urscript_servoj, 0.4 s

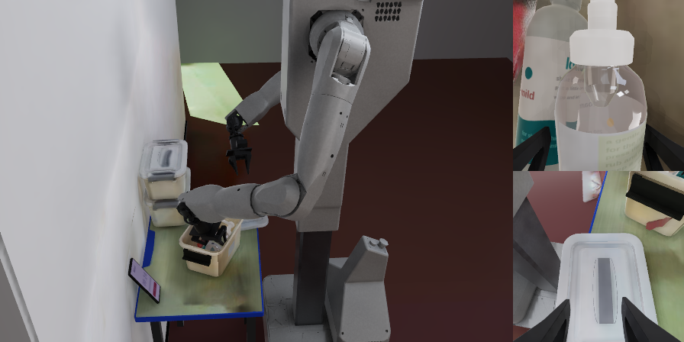R joints 15 -45 26 93 4 16 60, 272 -184 136, -13 78 -61, 98 17 1, 42. L joints 22 35 -60 -76 -29 5 78, 382 168 75, -38 -10 -92, -84 46 29, 72. Torso joints -30. Base. Camera 326 1586 1351, -5 -82 -56, -100 6 0
servoj([0.2620, -0.7774, 0.4562, 1.6222, 0.0691, 0.2744, 1.0546]) # right
rq_move(135) # right
servoj([0.3818, 0.6147, -1.0438, -1.3320, -0.5115, 0.0942, 1.3616]) # left
rq_move(50) # left
set_torso([-0.030])
set_base([0.000, 0.000, 0.0000])

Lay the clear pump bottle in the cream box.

rq_move(137) # right
servoj([0.3816, 0.6557, -1.0237, -1.4579, -0.5049, 0.1305, 1.3817]) # left
rq_move(49) # left
